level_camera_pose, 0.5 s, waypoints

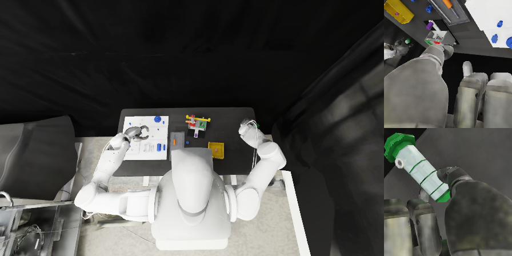R 461 1197 487, 65 75 8, 12 0 -99, 27, tips -40 -78 197, -39 -113 197, -19 -77 100, 0 -79 94, 19 -84 81. L -326 1070 386, 56 83 9, -14 -1 99, 29, tips -43 80 196, -41 115 197, -17 76 101, 2 78 95, 22 81 85. Camera 1268, -1 93 37, 100 1 0
R615799372565575508512500401027t500500500i500500500m500500500r500500500l500500500 L418768346556583509486499599029t500500500i500500500m500500500r500500500l500500500

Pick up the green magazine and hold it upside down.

R614779377546589497488503401000 L419768346556583509486499599031
